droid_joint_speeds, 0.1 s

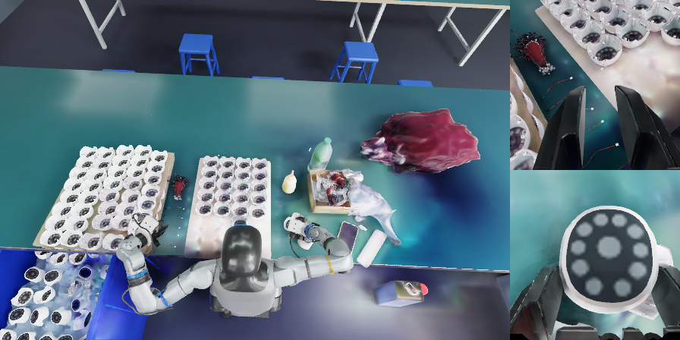R joints -57 -94 93 -11 37 -13 13, 255 -212 34, 48 44 -76, 88 -25 41, 61. L joints 50 64 87 -15 -47 38 -76, 171 318 212, 74 -42 -52, -55 -83 -12, 22. Camera -192 -15 1181, 54 0 -84, 3 -100 3

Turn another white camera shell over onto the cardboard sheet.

[0.01, 0.01, 0.00, 0.08, -0.02, -0.02, 0.00, 0.33, 0.00, 0.00, 0.00, 0.00, 0.00, 0.00, 0.00, 0.74]
